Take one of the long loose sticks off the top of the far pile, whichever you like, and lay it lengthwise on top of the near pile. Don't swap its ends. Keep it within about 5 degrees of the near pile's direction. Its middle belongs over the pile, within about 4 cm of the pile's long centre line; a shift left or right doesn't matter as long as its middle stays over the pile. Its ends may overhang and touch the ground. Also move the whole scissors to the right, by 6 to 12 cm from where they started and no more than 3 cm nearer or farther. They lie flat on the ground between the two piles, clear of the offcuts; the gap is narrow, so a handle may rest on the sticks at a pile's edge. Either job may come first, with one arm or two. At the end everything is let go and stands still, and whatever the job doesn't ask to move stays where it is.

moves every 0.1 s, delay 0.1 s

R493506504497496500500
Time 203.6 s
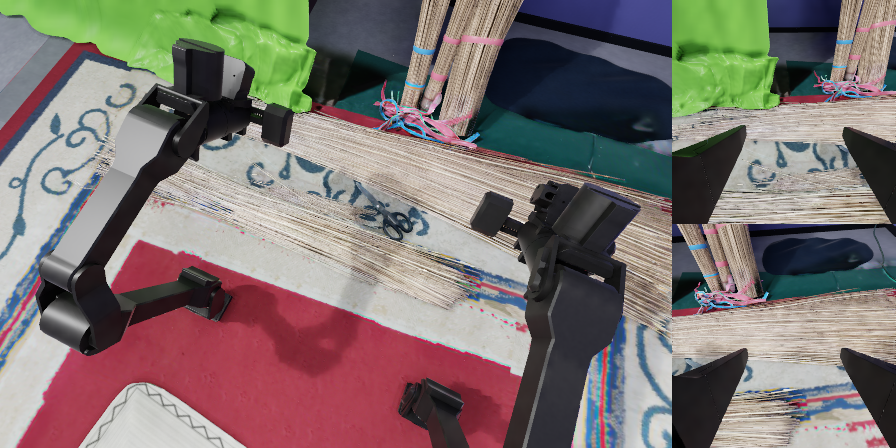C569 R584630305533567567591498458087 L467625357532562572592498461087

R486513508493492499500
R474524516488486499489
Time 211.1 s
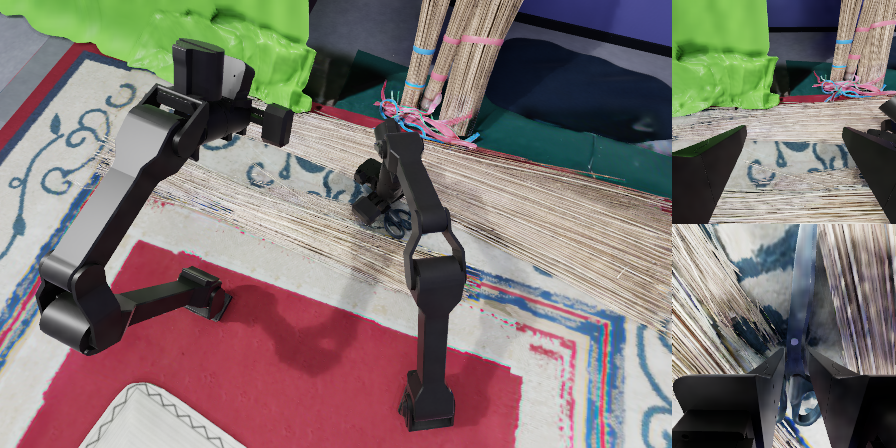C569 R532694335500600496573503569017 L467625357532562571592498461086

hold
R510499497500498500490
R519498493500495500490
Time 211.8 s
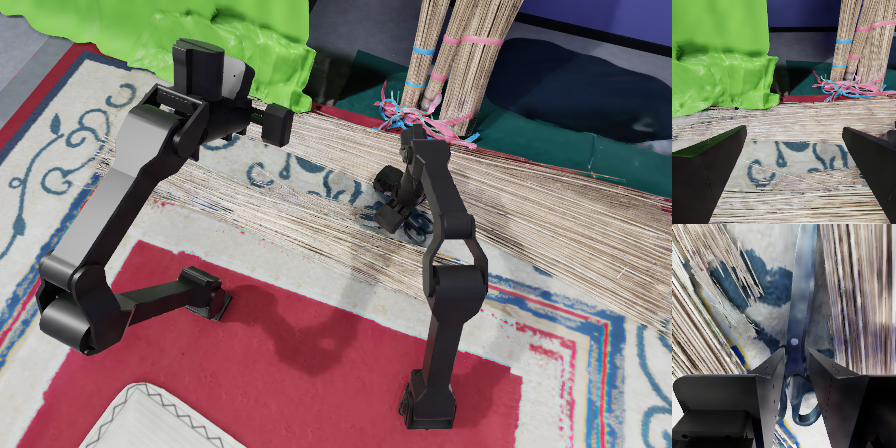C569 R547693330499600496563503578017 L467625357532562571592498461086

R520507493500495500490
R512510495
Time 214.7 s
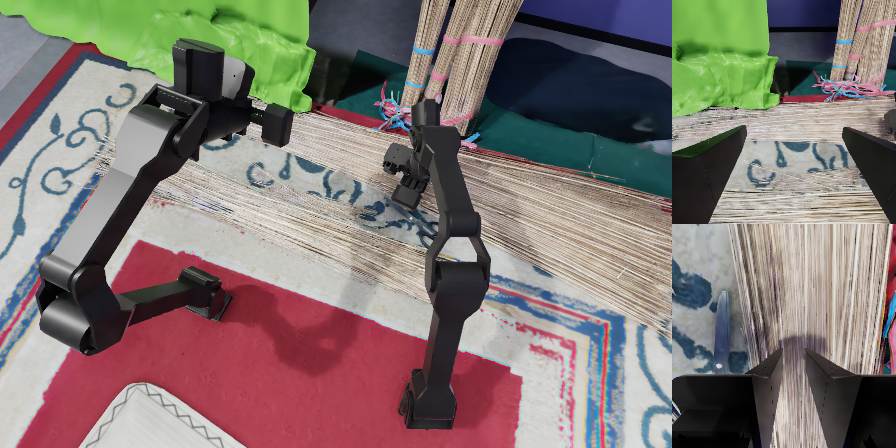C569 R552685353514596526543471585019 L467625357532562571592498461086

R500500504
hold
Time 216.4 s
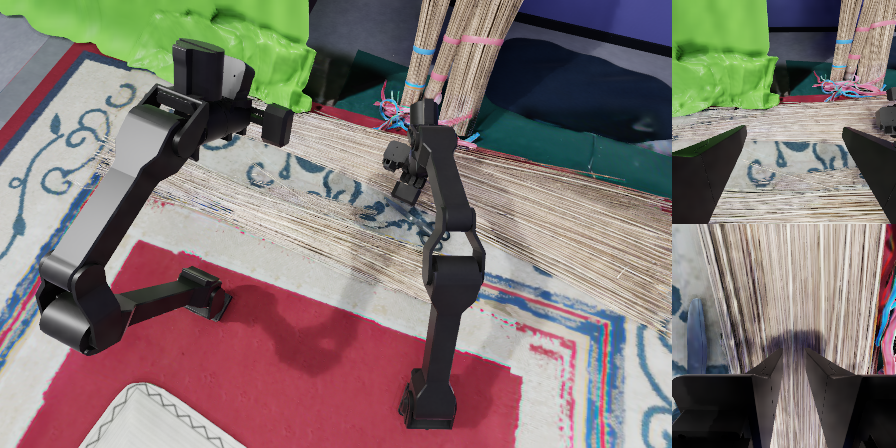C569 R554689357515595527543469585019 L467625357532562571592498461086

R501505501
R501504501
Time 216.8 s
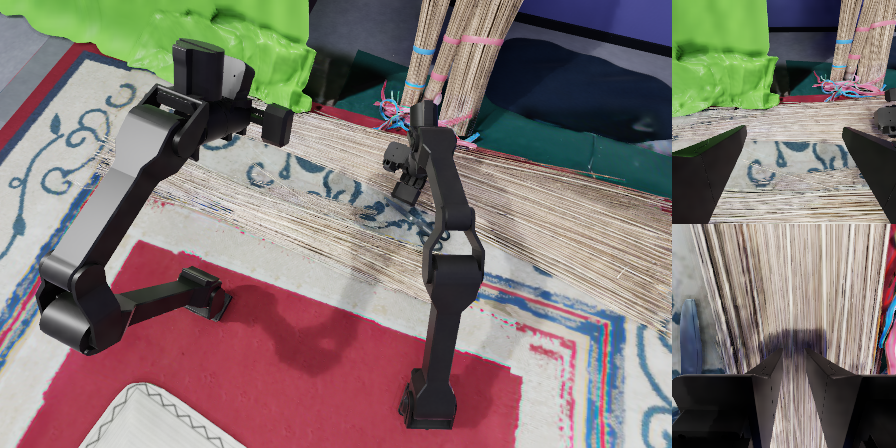C569 R554691357515595527543469585019 L467625357532562571592498461086

R501504501
R501503501
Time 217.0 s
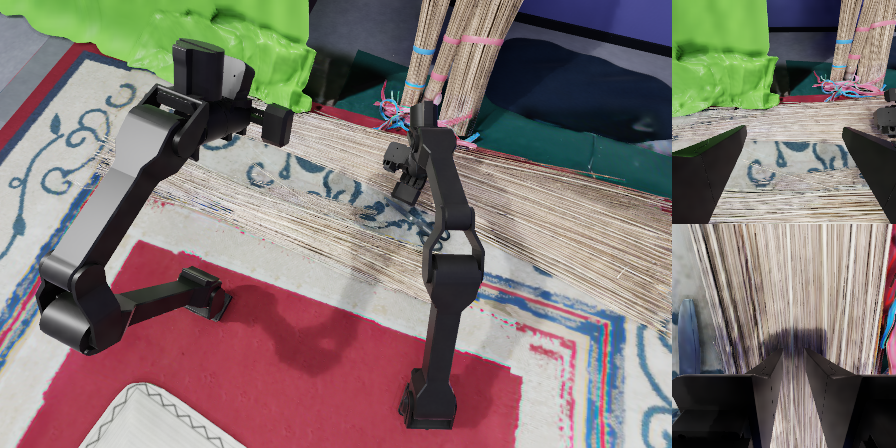C569 R554691358515595527543469585019 L467625357532562571592498461086

R500503501
R500503502
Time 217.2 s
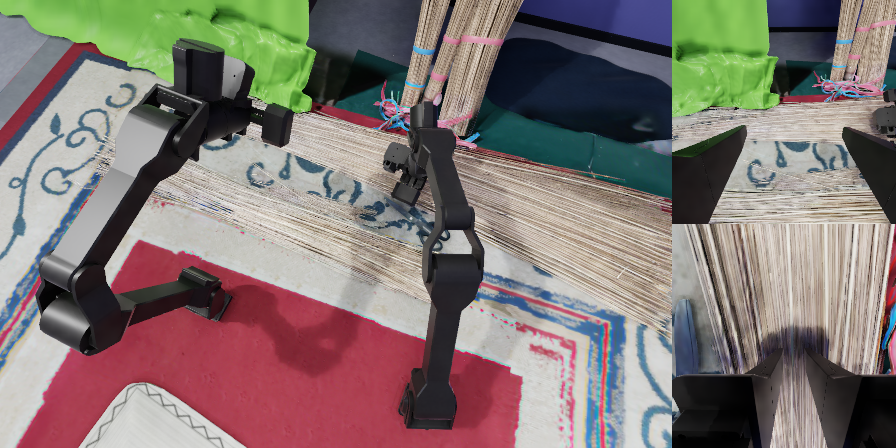C569 R554692358515595527543469585019 L467625357532562571592498461086

R501503501
R500504501
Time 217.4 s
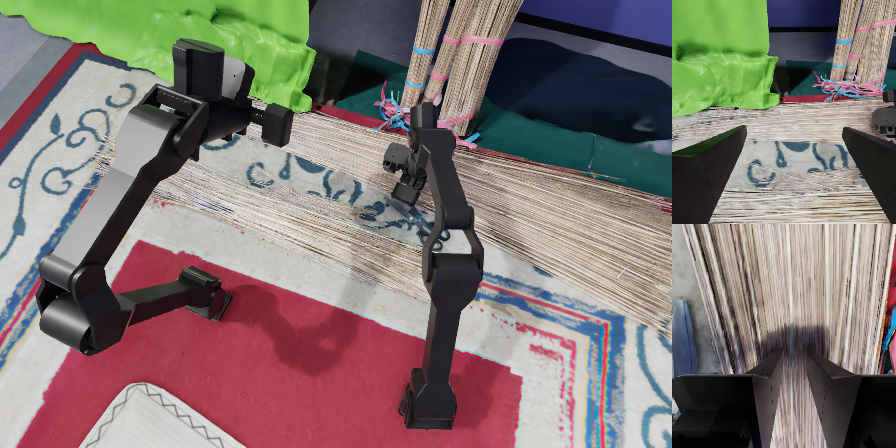C569 R554692358515595527543469585019 L467625357532562571592498461086

R500500500
R500500500
hold
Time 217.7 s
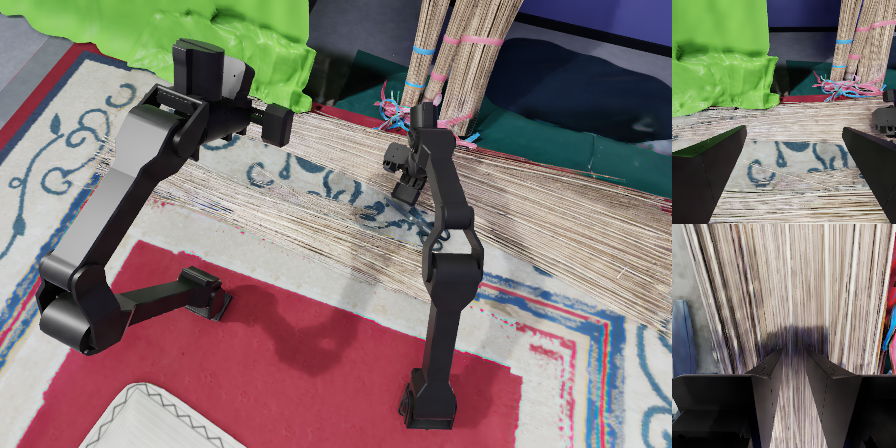C569 R554692358515595527543469585020 L467625357532562571592498461086

hold
R500501500500500500481
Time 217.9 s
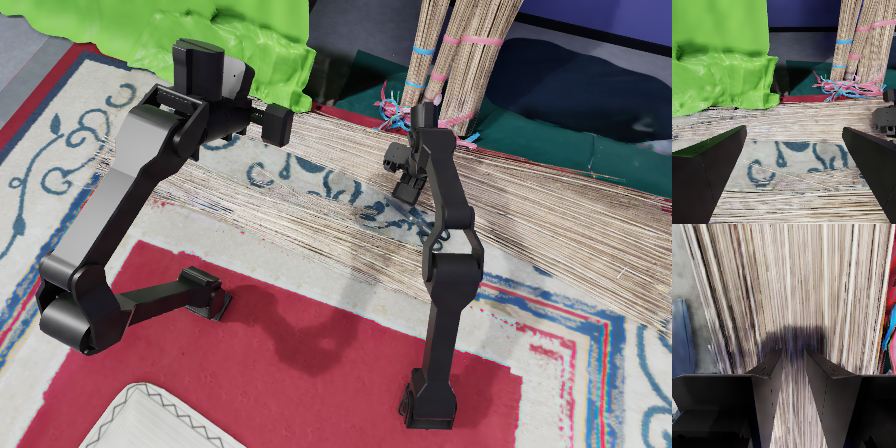C569 R554692358515595527543469585013 L467625357532562571592498461086

R500501500500500500481
R500501500500500500494
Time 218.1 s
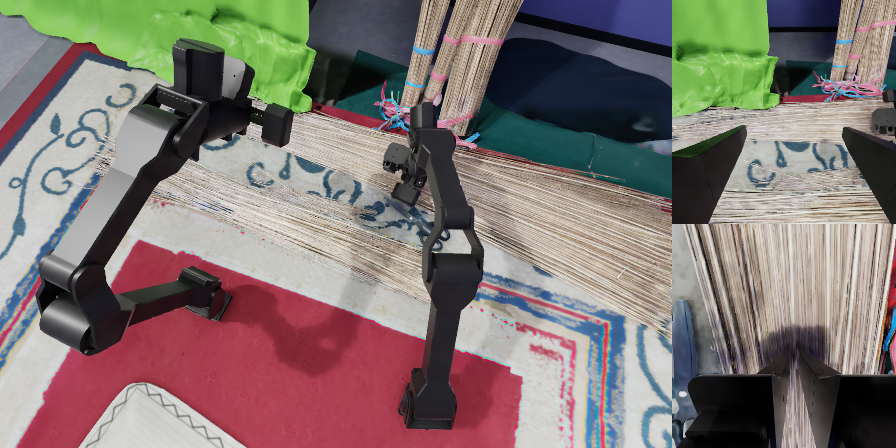C569 R554692358515595527543469585003 L467625357532562571592498461086

hold
hold
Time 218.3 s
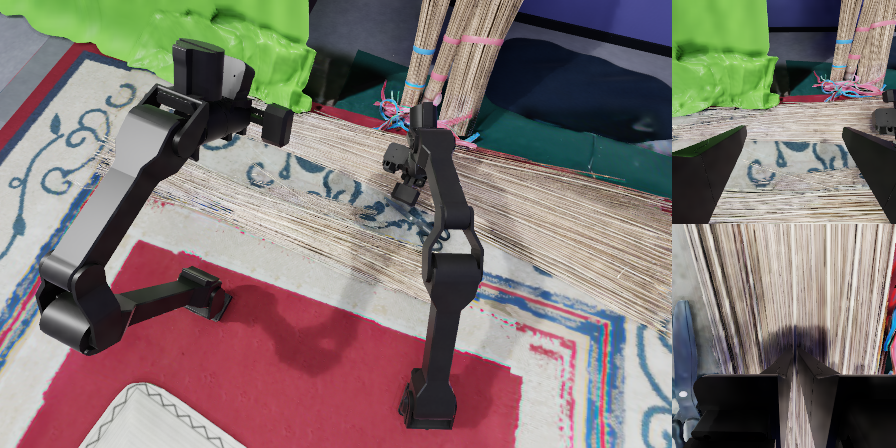C569 R554692358515595527543469585003 L467625357532562571592498461086

hold
R500487500
R501472501
R501478501
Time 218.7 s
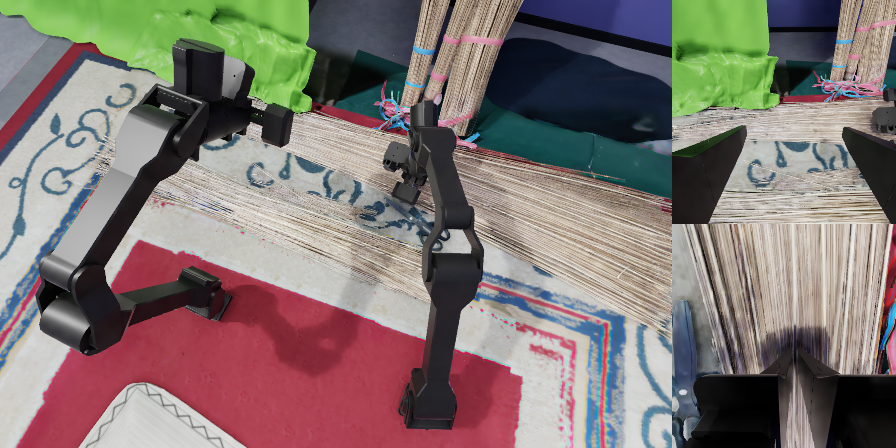C569 R554688358515595526543470585003 L467625357532562571592498461086

R500490500
hold
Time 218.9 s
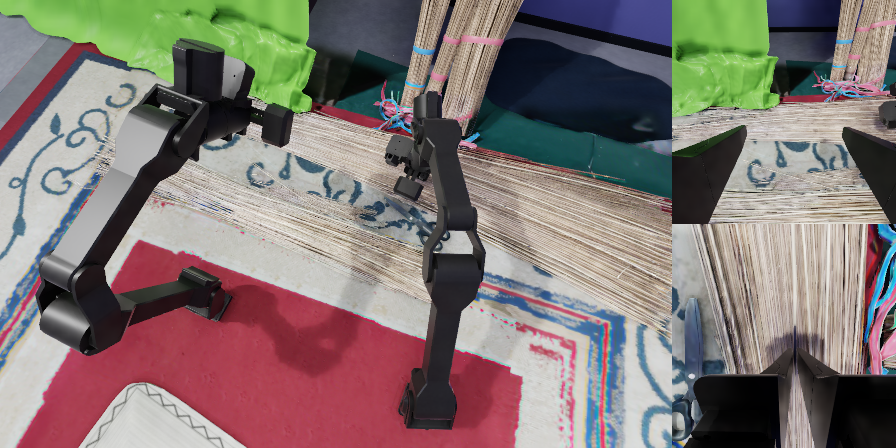C569 R554685358515595527543469585003 L467625357532562571592498461086

hold
hold
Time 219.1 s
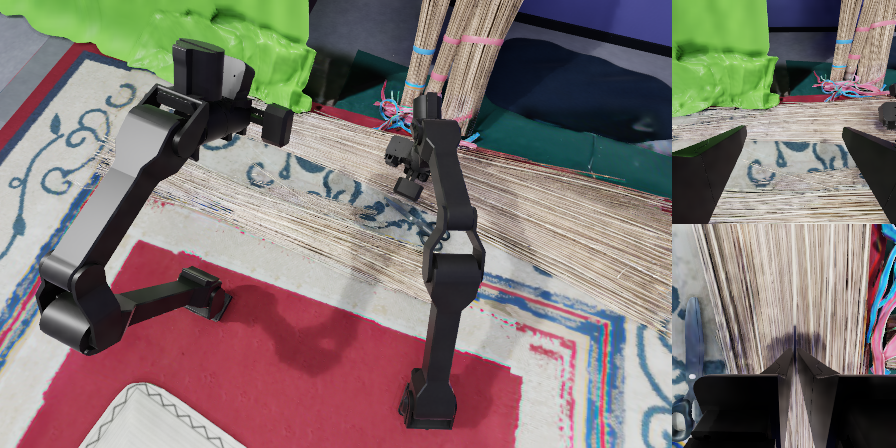C569 R554686358515595527543469585003 L467625357532562571592498461086

hold
R497496494
R494492487
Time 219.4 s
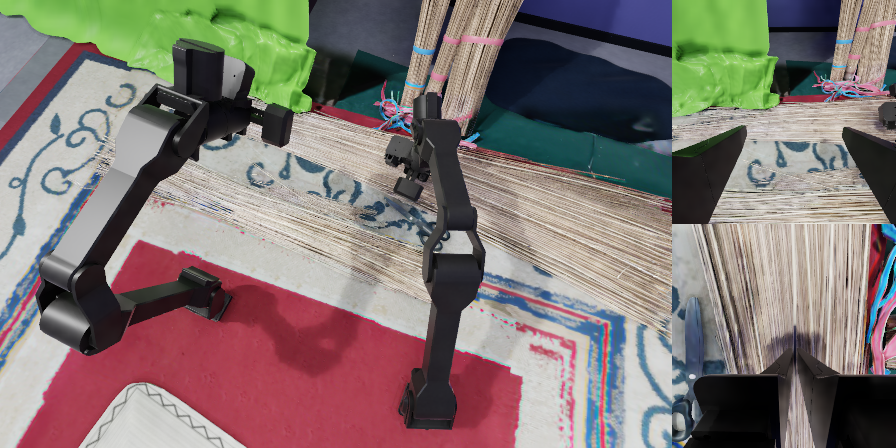C569 R554684356515595527543469585003 L467625357532562571592498461086

R489491477499500501498
R485492469497500502498
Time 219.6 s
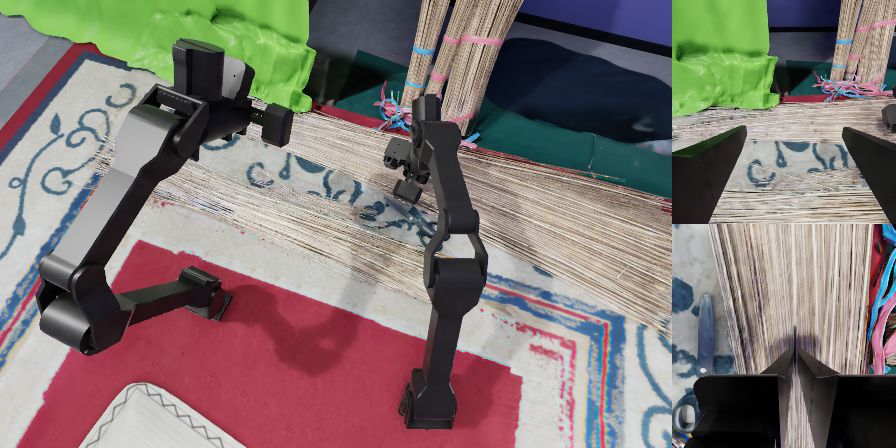C569 R552682351515595526543470585003 L467625357532562571592498461086

R481495460492500503498
R478498454489499505498
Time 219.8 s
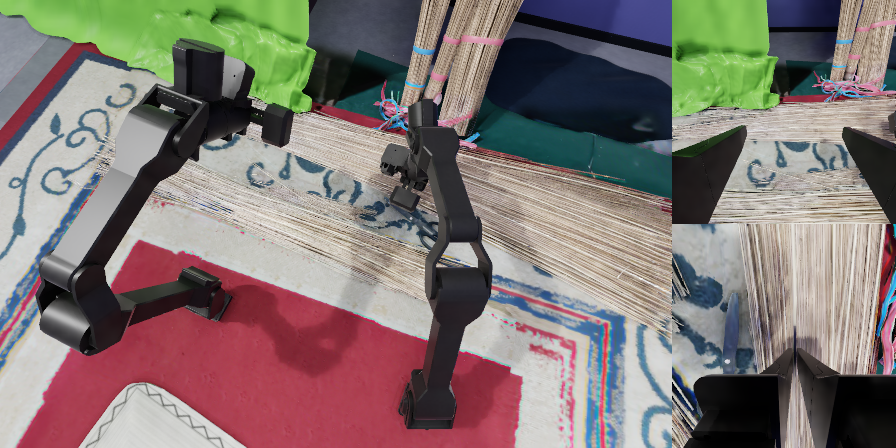C569 R549681346514596523543473586003 L467625357532562571592498461086

R477500449488499506498
R477501448488499507498
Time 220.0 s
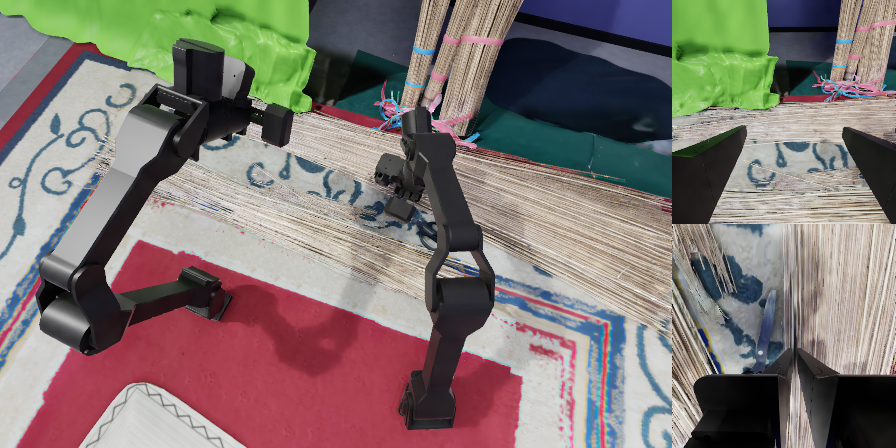C569 R543681333508599512544485589003 L467625357532562571592498461086

R476501449488499507498
R476500449487499506498
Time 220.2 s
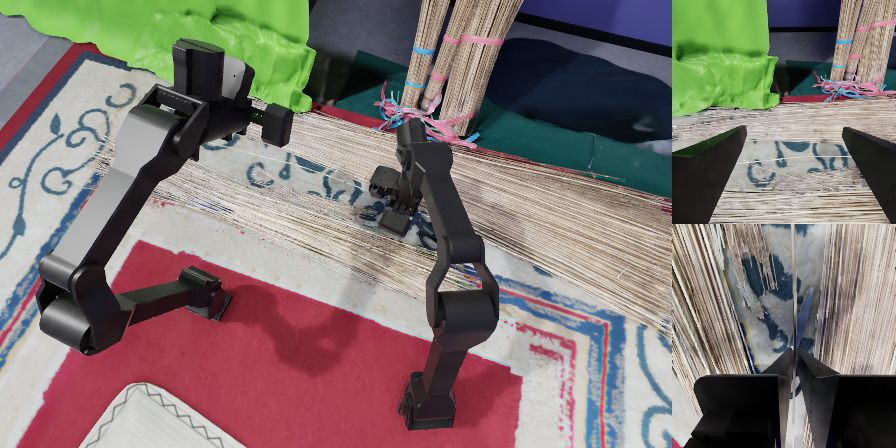C569 R540680325505600506544492590003 L467625357532562571592498461086

R480503456488499505498
R483505463490499505498
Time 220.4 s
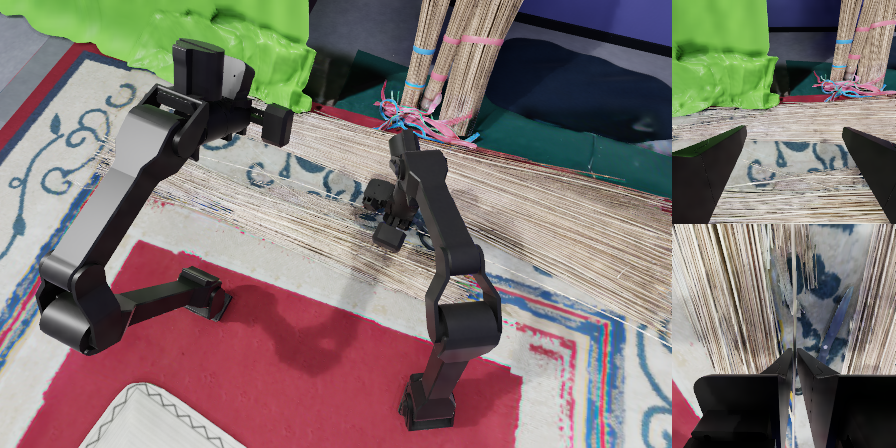C569 R535680316501600498543501590003 L467625357532562571592498461086

R488510473493500504498
R491512480495500503498
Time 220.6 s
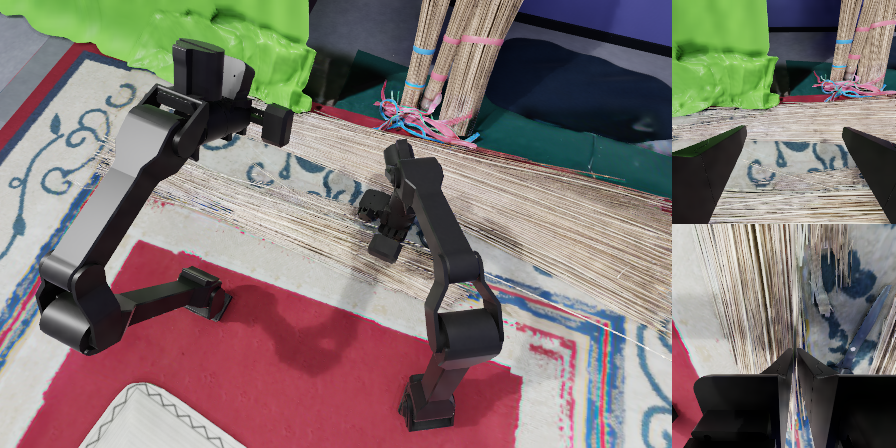C569 R533682310498600492543508590003 L467625357532562571592498461086

R495515487497500501498
R496516490
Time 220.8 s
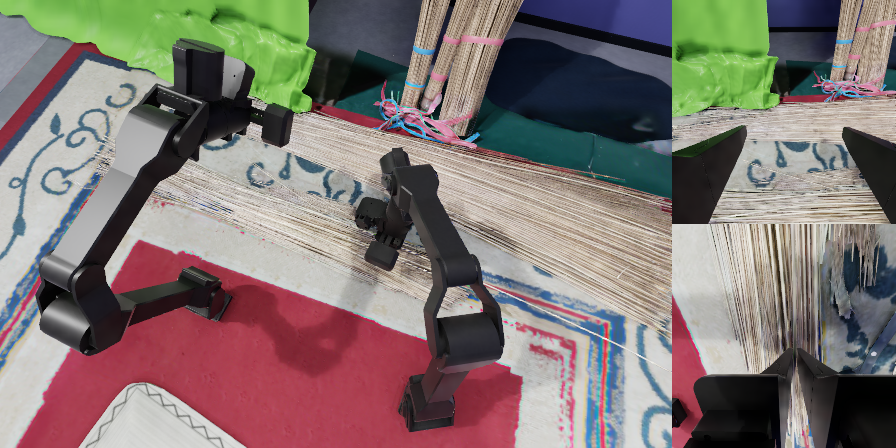C569 R532685307497599490543510590003 L467625357532562571592498461086

R497518493
R498518496
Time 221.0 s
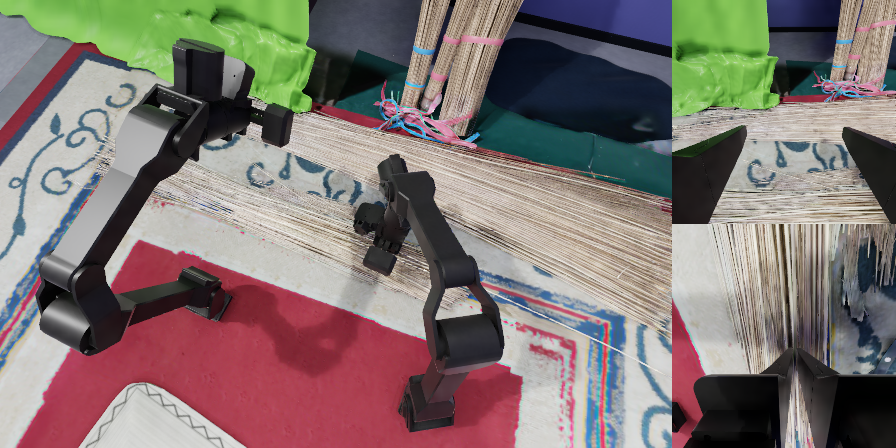C569 R531688306498599490542510590003 L467625357532562571592498461086

R499515497
R500512498
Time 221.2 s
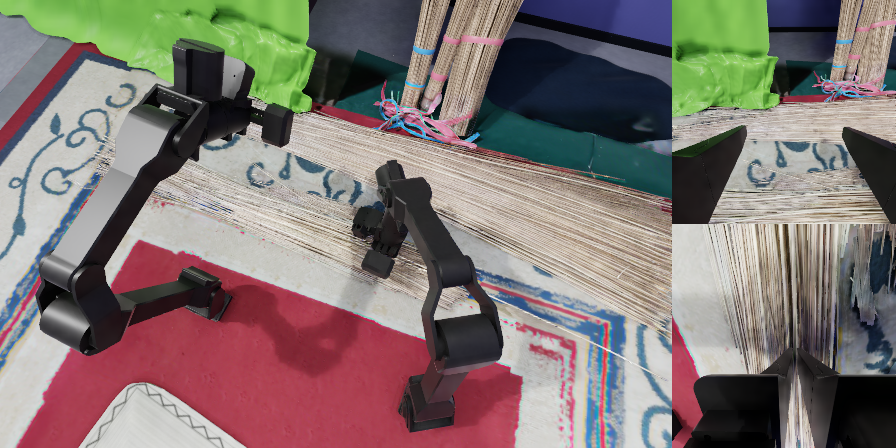C569 R531691305498599490543510590003 L467625357532562571592498461086

R499507499
R500503499
